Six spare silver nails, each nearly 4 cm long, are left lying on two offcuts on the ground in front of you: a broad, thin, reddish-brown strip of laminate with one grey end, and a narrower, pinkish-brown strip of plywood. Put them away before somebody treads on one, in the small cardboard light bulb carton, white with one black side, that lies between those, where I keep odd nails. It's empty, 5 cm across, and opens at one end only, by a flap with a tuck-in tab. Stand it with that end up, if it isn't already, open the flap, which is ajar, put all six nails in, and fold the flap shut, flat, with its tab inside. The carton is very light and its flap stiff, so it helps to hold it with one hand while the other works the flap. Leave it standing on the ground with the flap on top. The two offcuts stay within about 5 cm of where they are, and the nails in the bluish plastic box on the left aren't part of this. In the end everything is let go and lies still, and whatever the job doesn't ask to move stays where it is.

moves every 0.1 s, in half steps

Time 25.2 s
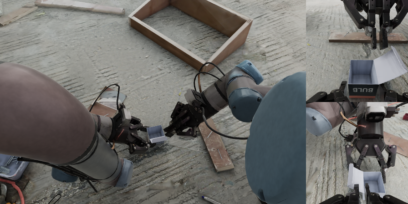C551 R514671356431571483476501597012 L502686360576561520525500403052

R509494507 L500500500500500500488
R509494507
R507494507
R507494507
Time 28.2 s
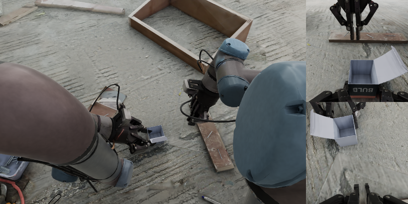C551 R538681375477597490495509599012 L502686360576561520525500403047

R594508608522536434500
R562500574517526458500
R535500544511516475500
R518500522505508489500
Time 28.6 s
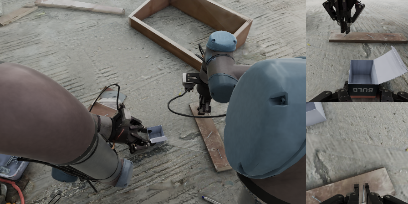C551 R547682386498600499508501600012 L502686360576561520525500403047

R507502511503504494500
R502502504
hold
hold
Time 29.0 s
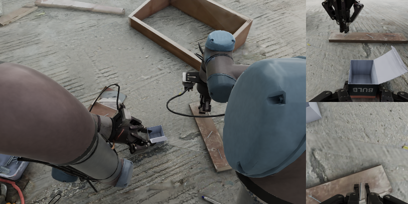C551 R548682387500600500510500600012 L502686360576561520525500403047

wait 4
R504502498
R508504499
R510504497
R514506498500502500500
R514506498
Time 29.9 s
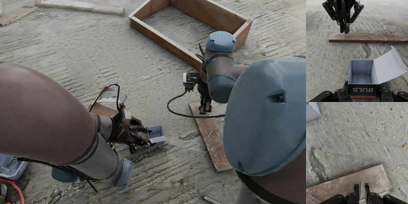C551 R549682386500600500510500600012 L502686360576561520525500403047

R512504497
R508506497
R506508499
R504508498
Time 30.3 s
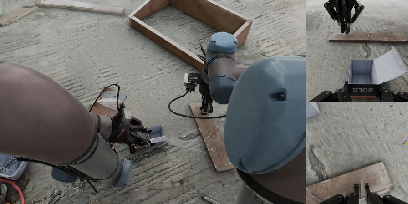C551 R550683386500600500510500599012 L502686360576561520525500403047

R502508498
R502508498
R502508498
R502508500
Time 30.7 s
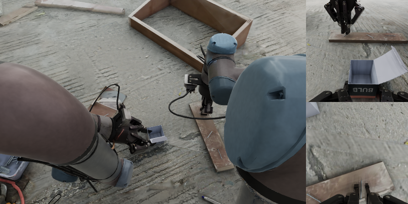C551 R550684386500600500510500599012 L502686360576561520525500403047

R502508500
R502506500
R502506500
R502506498
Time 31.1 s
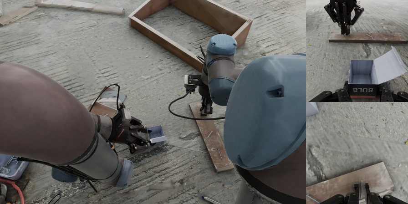C551 R550684386500600500510500599012 L502686360576561520525500403047

R502506498
R500506498
R500506498
R500506500
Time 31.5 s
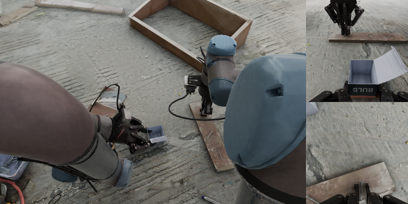C551 R550685386500600500510500599012 L502686360576561520525500403047

R500506500
R502504500
R502504498
R502502498
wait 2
R500504498
R500504498
R500504498
R500506498
R500506498
R502506498
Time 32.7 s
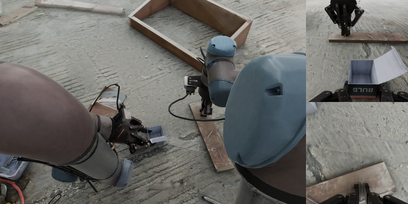C551 R550686386500600500510499599012 L502686360576561520525500403047

R502506498
R500506498
R500506498
R500506498
R500506498
R502506498
R502506498
R502506498
R500506498
R500506498
R500506498
R500502498
R500496498
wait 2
R502498498
hold
R502498500500502500488
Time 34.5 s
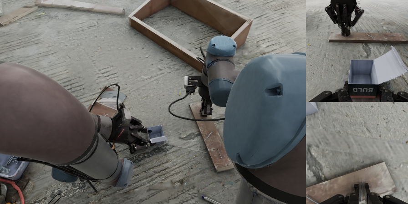C551 R550685386500600500510500599012 L502686360576561520525500403047

R502498500500502500488
R500498500500502500488
hold
hold
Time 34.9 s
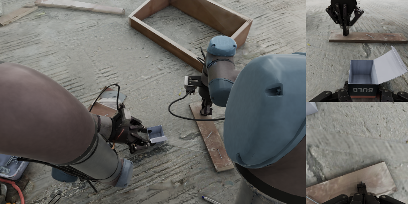C551 R550685386500600500511500599002 L502686360576561520525500403047

hold
R500486500
R500476500
R500464500
R500458500
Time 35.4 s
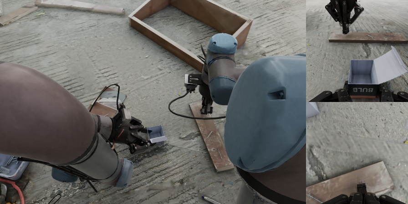C551 R550683386500600500511500599002 L502686360576561520525500403047

R500468500
R500478500
R500488500
R500494500
